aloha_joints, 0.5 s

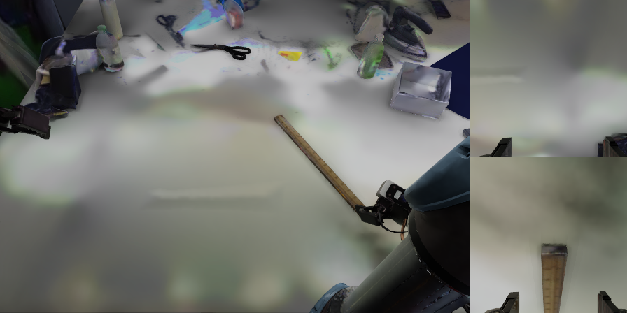R joints 38 -84 150 -162 -47 -79, 451 -369 65, 60 36 -72, -51 86 0, 77. L joints 71 -127 113 -102 -82 -15, 368 358 420, 46 -1 -89, 2 100 -1, 88. Camera -11 -18 842, 62 1 -79, 2 -100 0
[1.241, -2.214, 1.969, -1.778, -1.437, -0.270, 1.00, 0.665, -1.470, 2.614, -2.832, -0.816, -1.380, 0.88]

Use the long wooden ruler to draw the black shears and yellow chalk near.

[1.241, -2.214, 1.969, -1.778, -1.437, -0.270, 1.00, 0.686, -1.277, 2.618, -3.049, -0.819, -1.351, 0.62]
